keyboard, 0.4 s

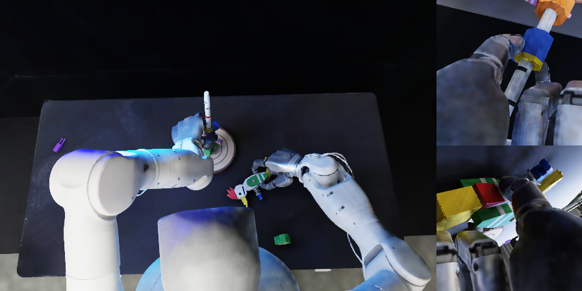R 127 1210 353, -46 86 -20, 42 1 -91, 36, tips -49 -71 202, -47 -118 202, -26 -75 100, -5 -78 94, 13 -85 83. L -35 1052 459, 36 87 33, -63 -3 78, 24, tips -42 80 195, -43 115 197, -25 76 99, -4 79 94, 15 84 84. Camera 1231, -1 93 36, 100 1 0

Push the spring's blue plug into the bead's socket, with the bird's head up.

R> a1 r4 z14 thumb -2 5 1 index -2 -6 1 L> x24
